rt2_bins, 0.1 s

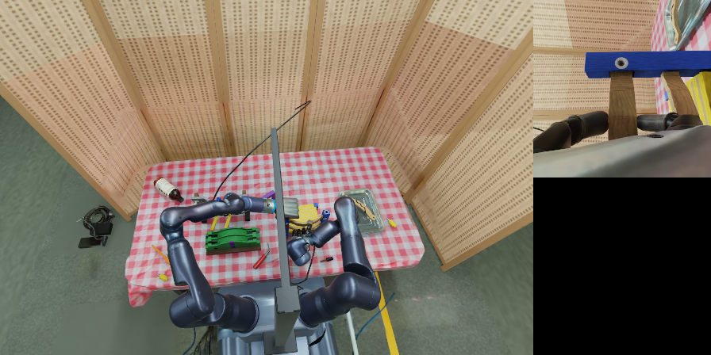R 351 -172 172, 79 -61 -1, 0 2 -100, 25, tips -10 93 117, -27 115 147, -30 76 98, -43 78 82, -58 81 72. L 369 -70 206, -1 7 -100, 6 -100 -7, 26, tips -3 91 117, 15 113 147, 17 78 90, 32 83 76, 51 85 69. Camera -151 23 1282, 56 -2 -83, -7 -100 -2

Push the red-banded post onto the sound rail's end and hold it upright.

0 128 128 128 128 128 128 255 128 128 128 128 128 128 128 128 128 128 128 128 128 128 128 128 126 128 131 129 128 255 128 128 128 128 128 128 128 128 128 128 128 128 128 128 128
